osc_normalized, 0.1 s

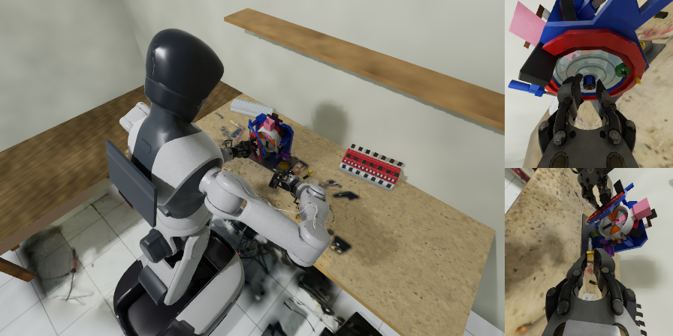R 385 -185 195, 25 90 -34, 70 7 71, 11. L 456 53 165, 93 -31 -18, -34 -61 -71, 22. Camera -269 -590 1164, 47 43 -77, 67 -74 0

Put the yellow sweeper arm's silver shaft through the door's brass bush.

[0.000, 0.000, 0.000, 0.000, 0.000, 0.000, 1.00, -0.031, 0.032, 0.000, 0.001, 0.002, -0.100, 1.00]
